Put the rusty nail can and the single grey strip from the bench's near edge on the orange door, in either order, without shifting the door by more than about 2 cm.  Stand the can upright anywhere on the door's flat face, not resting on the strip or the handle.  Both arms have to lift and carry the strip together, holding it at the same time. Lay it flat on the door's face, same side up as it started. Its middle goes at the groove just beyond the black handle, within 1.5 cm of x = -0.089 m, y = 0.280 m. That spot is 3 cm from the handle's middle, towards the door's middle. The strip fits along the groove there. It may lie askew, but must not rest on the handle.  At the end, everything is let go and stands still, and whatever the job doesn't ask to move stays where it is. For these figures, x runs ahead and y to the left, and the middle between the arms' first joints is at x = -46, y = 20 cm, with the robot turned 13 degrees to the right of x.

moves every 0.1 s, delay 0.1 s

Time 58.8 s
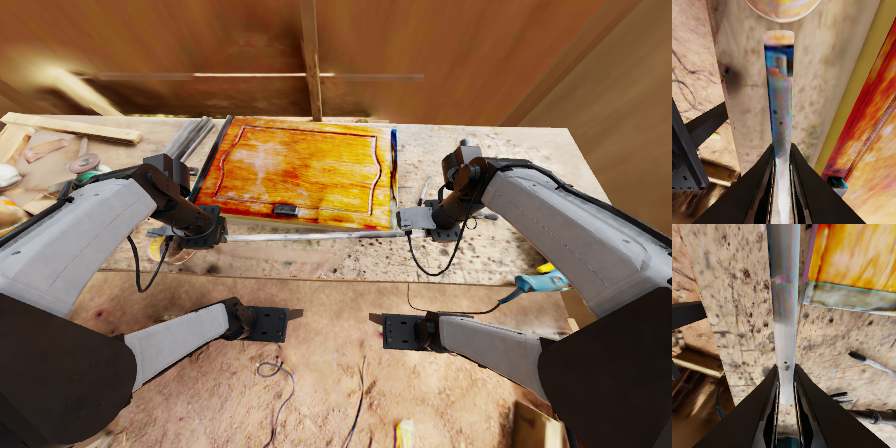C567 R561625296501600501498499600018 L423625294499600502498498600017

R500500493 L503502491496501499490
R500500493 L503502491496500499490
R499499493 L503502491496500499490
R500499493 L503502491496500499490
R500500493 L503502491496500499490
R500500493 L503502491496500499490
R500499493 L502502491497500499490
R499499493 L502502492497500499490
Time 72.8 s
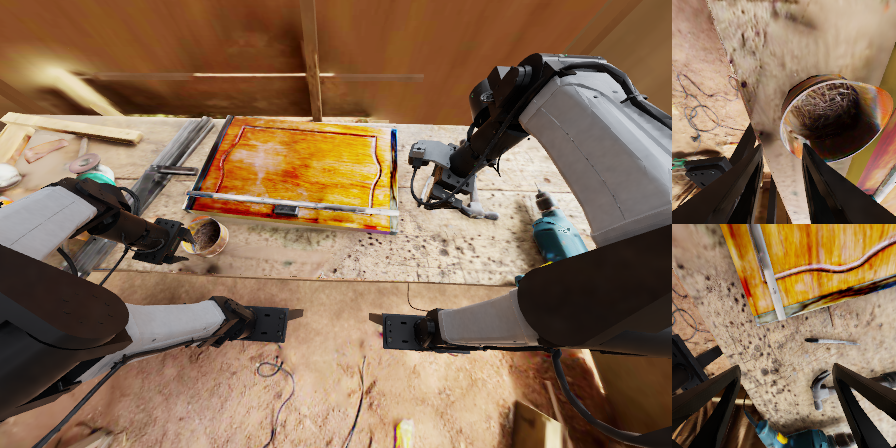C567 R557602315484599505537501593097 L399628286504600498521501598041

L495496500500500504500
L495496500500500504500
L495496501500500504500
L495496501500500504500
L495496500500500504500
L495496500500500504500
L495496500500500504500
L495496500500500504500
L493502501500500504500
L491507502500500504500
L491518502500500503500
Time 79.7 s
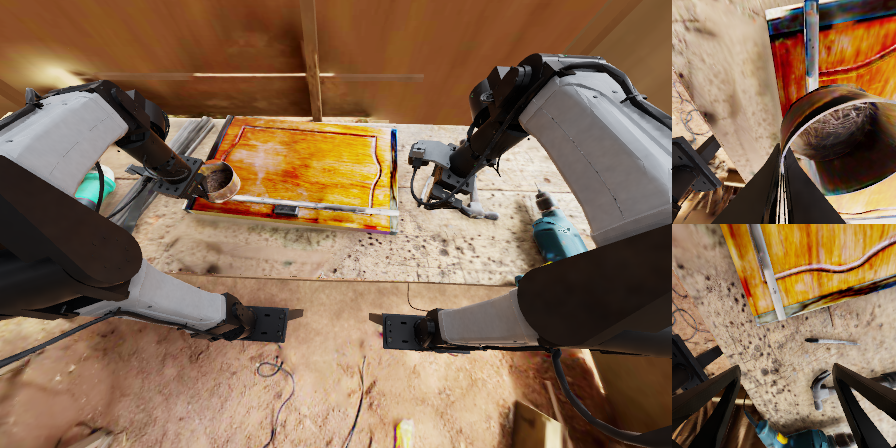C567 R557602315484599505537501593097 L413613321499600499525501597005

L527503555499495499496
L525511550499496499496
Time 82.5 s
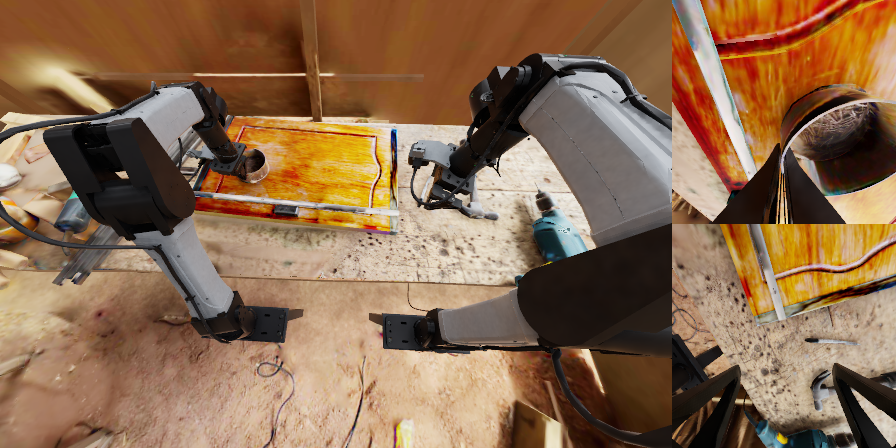C567 R557602315484599505537501593097 L425629347500600499520501598009

L502500501499500499521
L503503498
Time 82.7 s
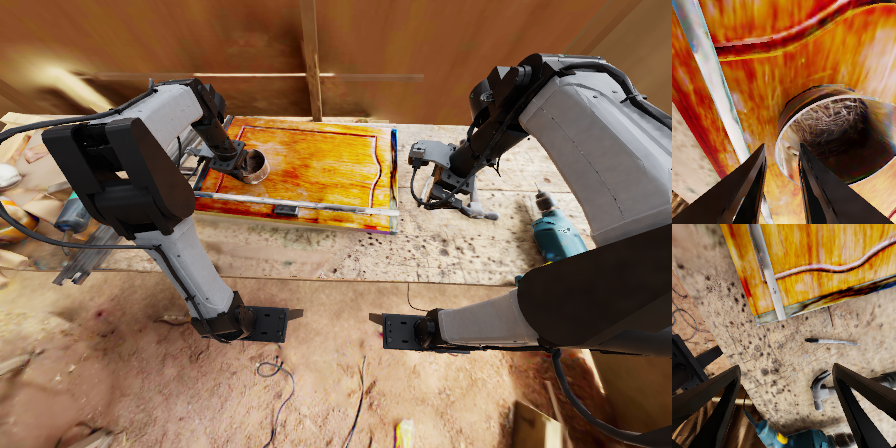C567 R557602315484599505537501593097 L425627348500600500520500598035

L503505497
L503505497
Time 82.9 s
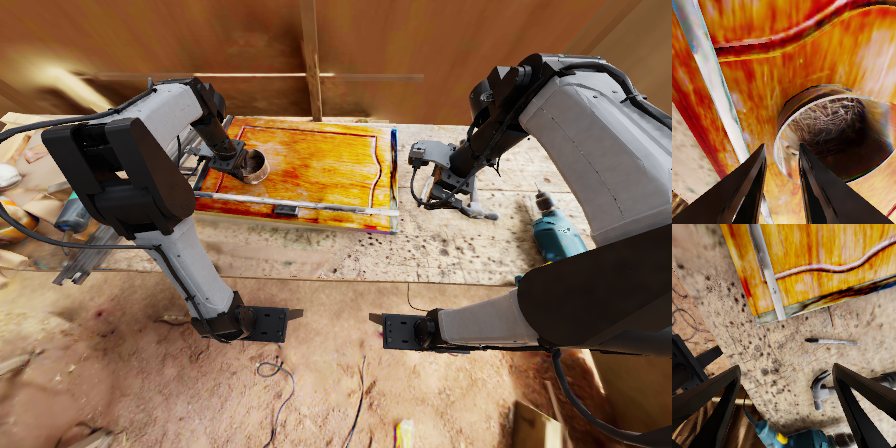C567 R557602315484599505537501593097 L425627348500600500520500598035

L502496497
L502487497
L502470497
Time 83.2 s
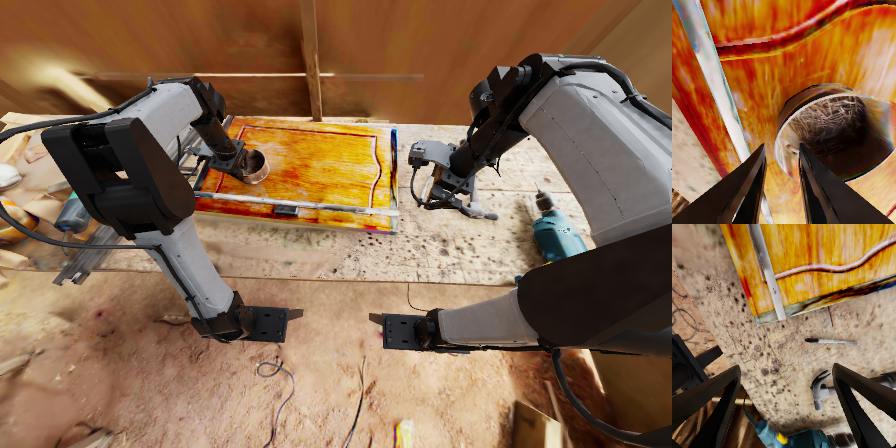C567 R557602315484599505537501593097 L425626348500600500520500598035

L502458495
L497458479496502502516
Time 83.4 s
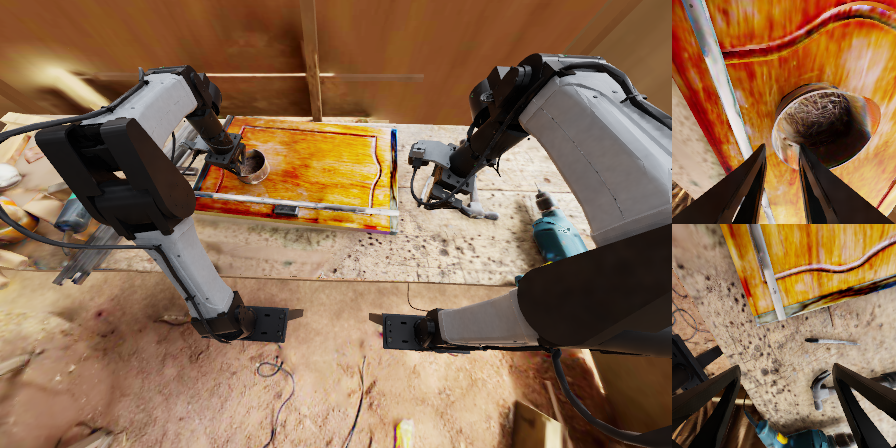C567 R557602315484599505537501593097 L425620349499600502520498598035

L492465462495503503516
L485477442494504506527
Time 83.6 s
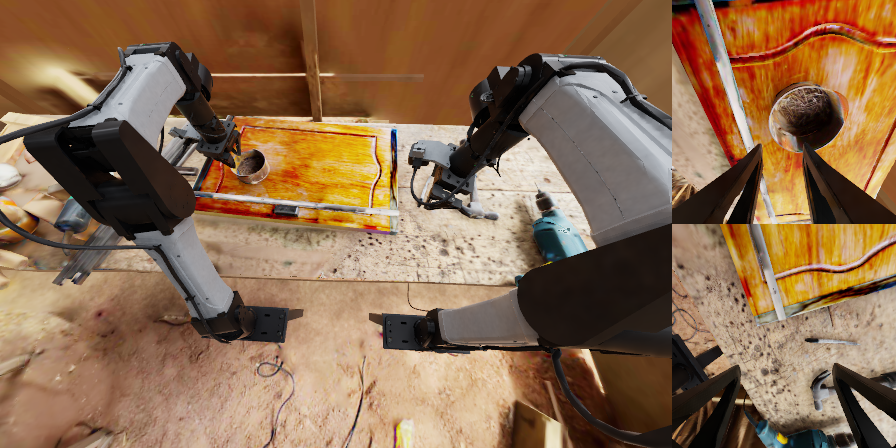C567 R557602315484599505537501593097 L425613349499600504521497598046

L479474437497505509519
L472473437501505511527
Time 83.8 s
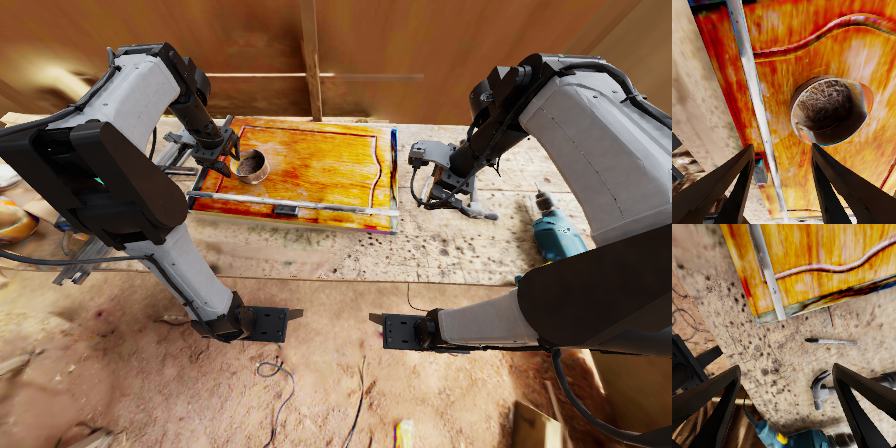C567 R557602315484599505537501593097 L424611340498600499522502597064

L469475444504506513518
L472482452503507512521
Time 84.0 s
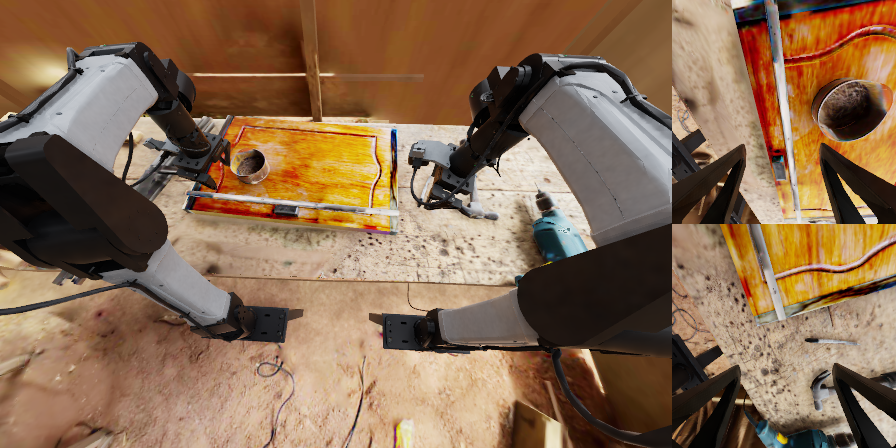C567 R557602315484599505537501593097 L421606329494600499523502597081

L474486461503507511512
L481492478502505508506
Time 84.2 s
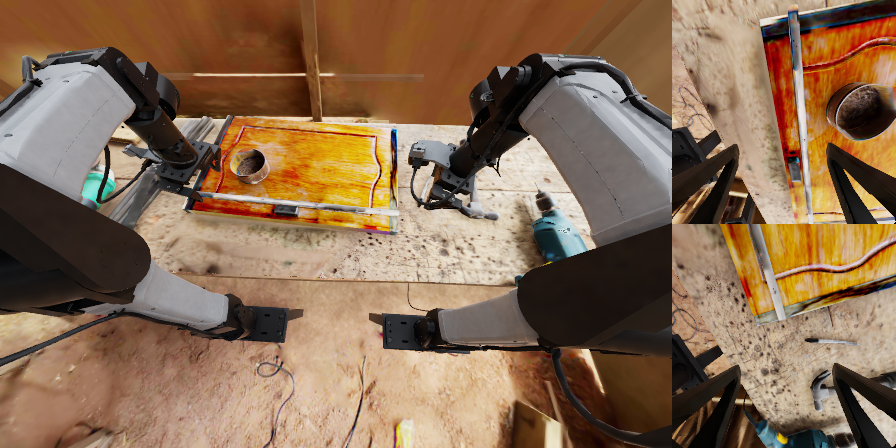C567 R557602315484599505537501593097 L418604322490600501525502597091

L487497489501504506500
L492499497500503504500
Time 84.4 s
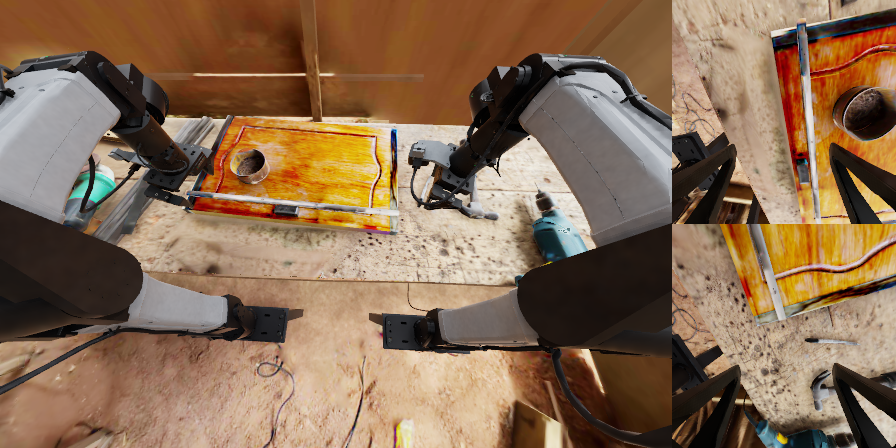C567 R557602315484599505537501593097 L415602318487599503527501596097

L494501498500502503500
L495500497499502503500
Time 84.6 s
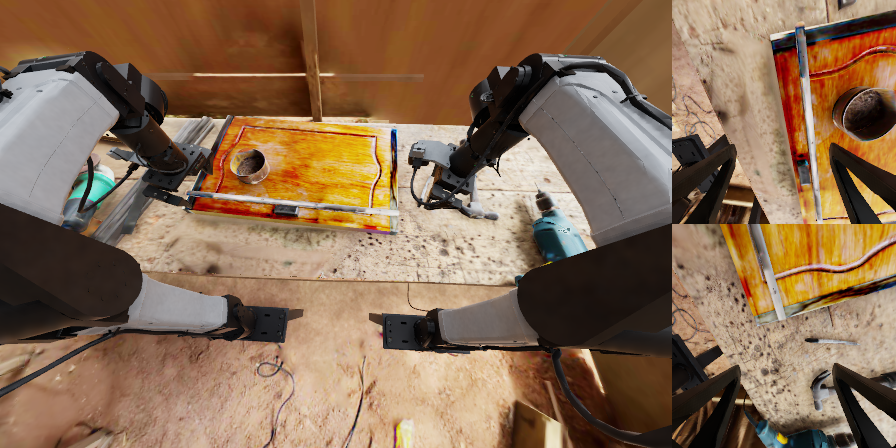C567 R557602315484599505537501593097 L414602318486599504528501596097

L495500497499501503500
L495500496499501503500
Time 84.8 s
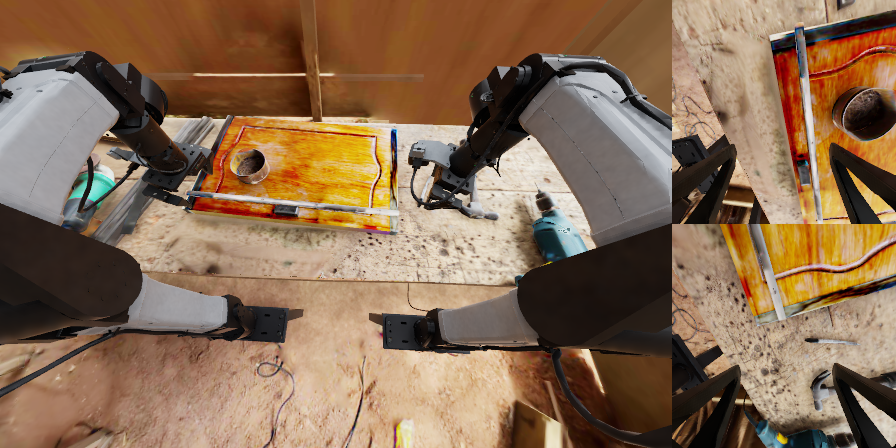C567 R557602315484599505537501593097 L414602318486599504528501596097

L495500496
L495500496
L495500497
L495500497
L496500497
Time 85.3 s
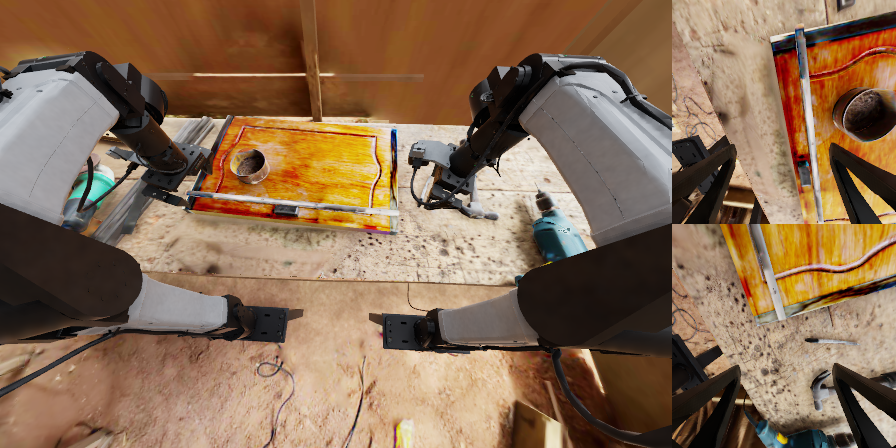C567 R557602315484599505537501593097 L414602318485599503528501596097

L496500497
L497501497
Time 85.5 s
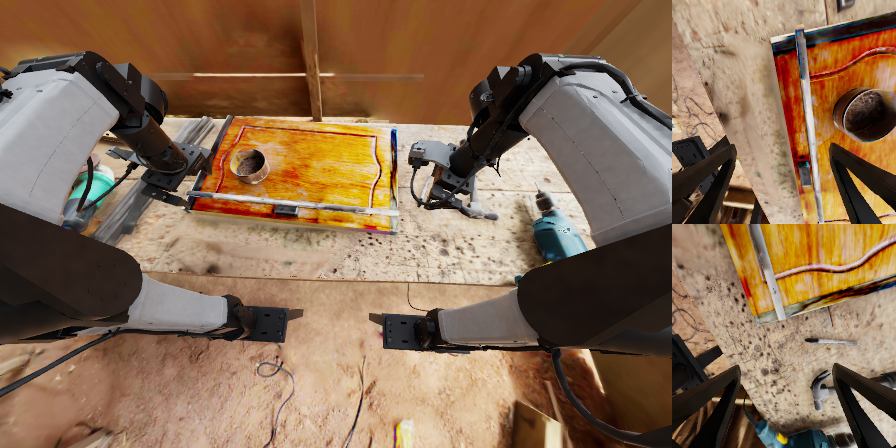C567 R557602315484599505537501593097 L414602318485599503529501596097

L497500498
L497500498
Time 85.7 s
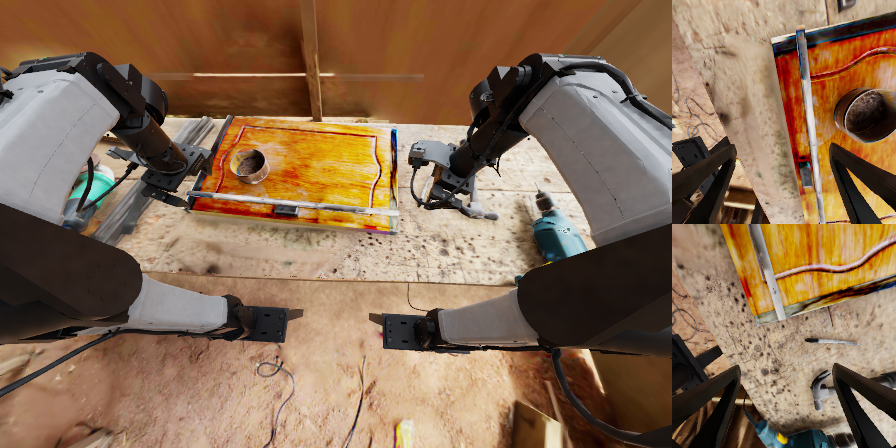C567 R557602315484599505537501593097 L414602317484599503529502596097

L497499498
L498499498
L498499498
L498499498
L498499498
L498499498
L498499499
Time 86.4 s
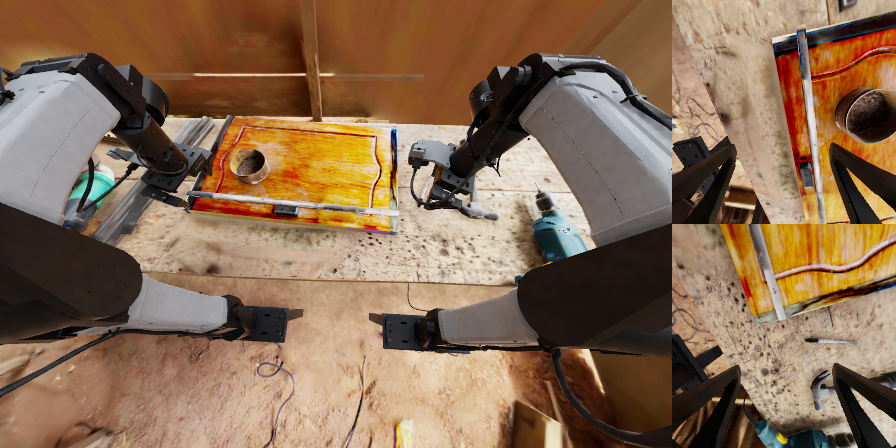C567 R557602315484599505537501593097 L414602317484599502529502596097

L498499499
L498499500
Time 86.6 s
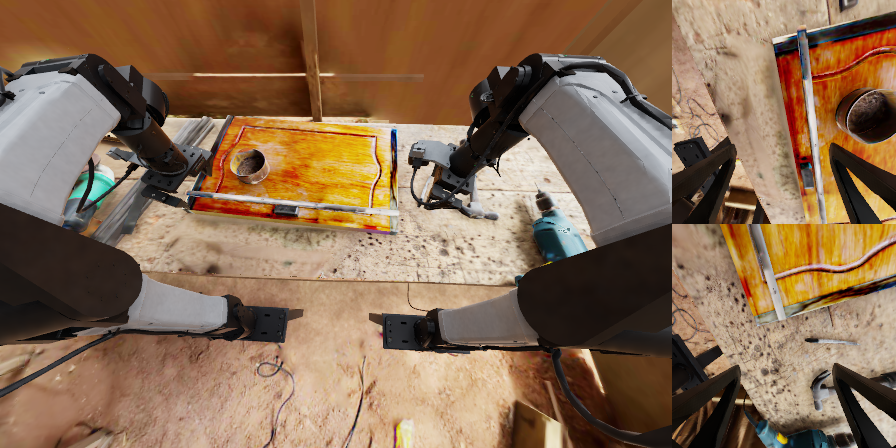C567 R557602315484599505537501593097 L413602317484599502529502596097

hold
hold
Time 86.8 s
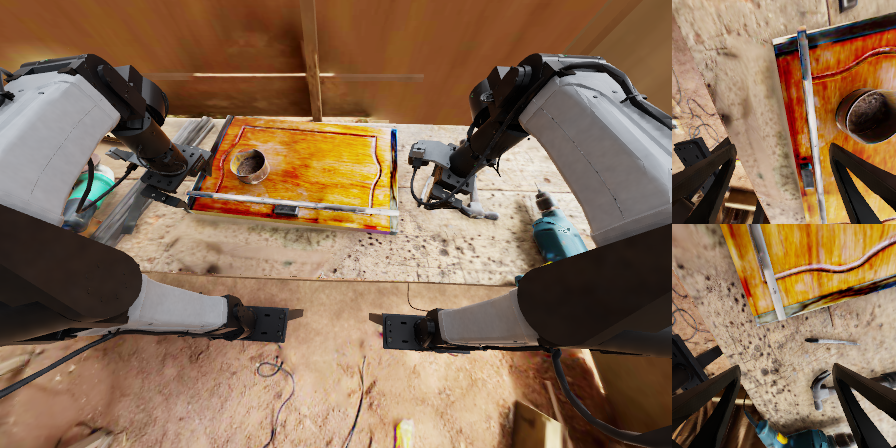C567 R557602315484599505537501593097 L413602317484599503529502596097

hold
hold
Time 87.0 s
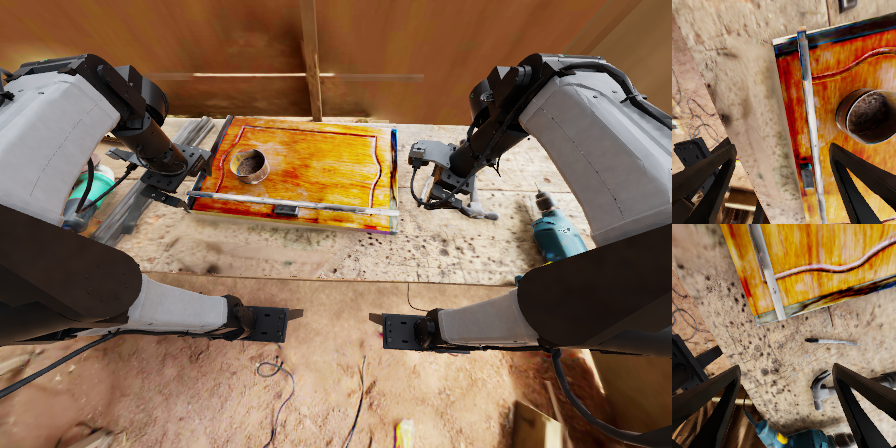C567 R557602315484599505537501593097 L413602317484599503529502596097

hold
hold
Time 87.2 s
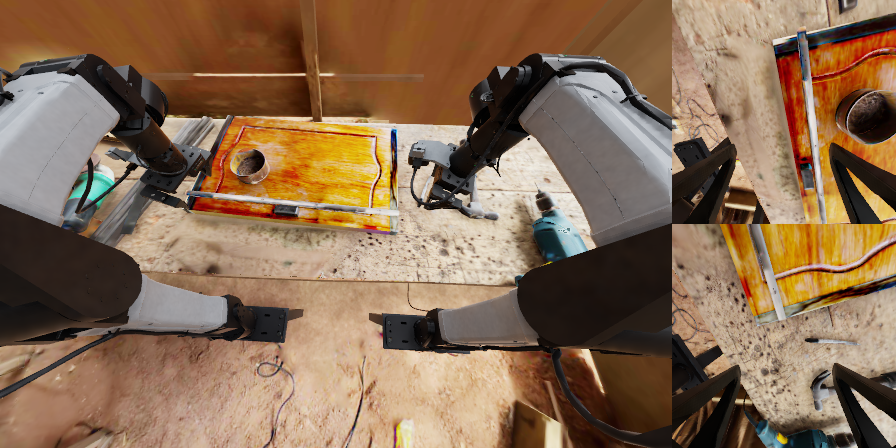C567 R557602315484599505537501593097 L413602317483599503529502596097

hold
hold
